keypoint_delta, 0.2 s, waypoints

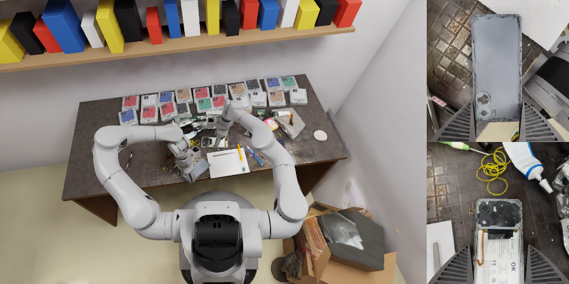R -13 1253 790, -26 97 1, 3 0 100, 80. L -164 1235 549, 1 100 -1, 70 -1 -72, 69. Camera 1274, -2 85 53, 100 2 0

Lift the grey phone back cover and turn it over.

R500500500500500504500500495 L509502491504501515492499487
